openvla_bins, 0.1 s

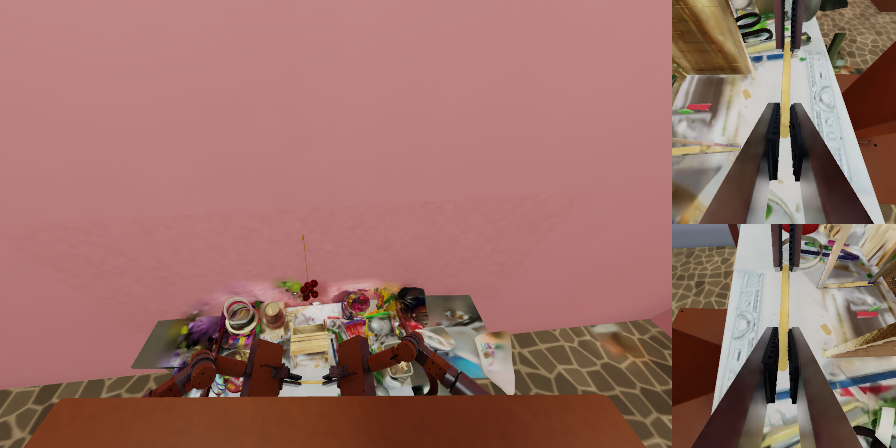R -25 478 694, -69 57 45, -4 -66 75, 7. L -121 478 693, 72 50 48, 5 65 -76, 7. Base. Camera 871, 1 -75 -66

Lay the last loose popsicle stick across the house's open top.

128 124 126 127 126 125 8 128 125 125 127 126 124 7 128 128 128
